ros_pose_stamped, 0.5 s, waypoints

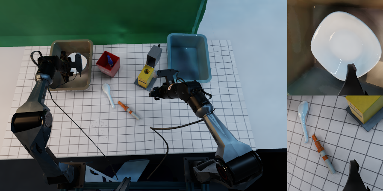R 333 -108 169, 30 40 -87, 27 -91 -32, 39. L 510 328 87, 41 3 -91, -91 -5 -41, 41. Camera 73 -32 878, 33 -2 -94, -3 -100 1
right_pose: {position: {x: 0.3329, y: -0.1080, z: 0.1688}, orientation: {x: -0.961, y: -0.105, z: -0.175, w: 0.186}}
right_gripper: {position: 0.0395}
left_pose: {position: {x: 0.5101, y: 0.3279, z: 0.0867}, orientation: {x: -0.711, y: 0.672, z: -0.142, w: 0.154}}
left_gripper: {position: 0.0415}

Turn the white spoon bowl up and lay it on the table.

right_pose: {position: {x: 0.3447, y: -0.0370, z: 0.1429}, orientation: {x: -0.958, y: -0.110, z: -0.089, w: 0.250}}
right_gripper: {position: 0.0405}
left_pose: {position: {x: 0.4836, y: 0.3181, z: 0.1540}, orientation: {x: -0.737, y: 0.641, z: -0.162, w: 0.140}}
left_gripper: {position: 0.0420}
